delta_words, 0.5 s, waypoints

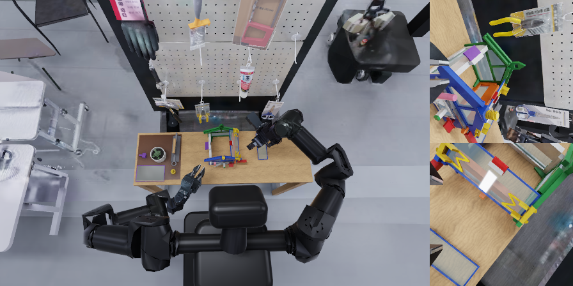R 202 1144 383, -22 97 10, 75 10 65, 69. L -73 1150 246, 46 33 82, 87 0 -48, 17. Camera 1354, 0 95 32, 100 0 0

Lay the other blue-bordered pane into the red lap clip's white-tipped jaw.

R right 63 down 64 near 7 tipnear 9 cw 33 tipright 9 open 1 L right 0 tipaway 0
